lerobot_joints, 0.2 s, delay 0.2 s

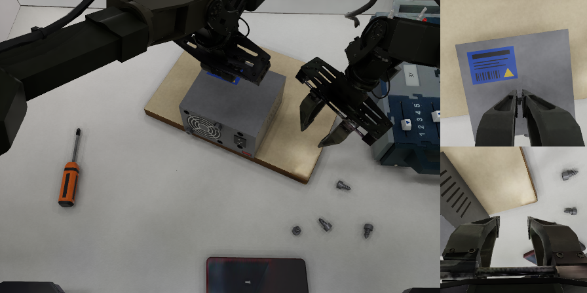R joints 13 12 26 20 57 50, 323 -140 126, -12 29 -95, -75 -66 -10, 33. L joints -35 22 2 0 48 -2, 413 2 166, 25 -18 -95, -57 -82 0, 3. Camera 22 -6 677, 44 4 -89, 2 -100 -4
{"right_j1.pos": 13.4, "right_j2.pos": 12.0, "right_j3.pos": 25.5, "right_j4.pos": 20.4, "right_j5.pos": 57.2, "right_j6.pos": 50.0, "right_grip.pos": 46, "left_j1.pos": -34.6, "left_j2.pos": 22.3, "left_j3.pos": 1.6, "left_j4.pos": 0.3, "left_j5.pos": 48.3, "left_j6.pos": -1.9, "left_grip.pos": 5}

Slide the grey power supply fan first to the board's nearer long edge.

{"right_j1.pos": 11.1, "right_j2.pos": 6.4, "right_j3.pos": 40.0, "right_j4.pos": 31.8, "right_j5.pos": 51.3, "right_j6.pos": 49.4, "right_grip.pos": 45, "left_j1.pos": -34.1, "left_j2.pos": 25.5, "left_j3.pos": 1.6, "left_j4.pos": 0.9, "left_j5.pos": 43.1, "left_j6.pos": -1.5, "left_grip.pos": 0}
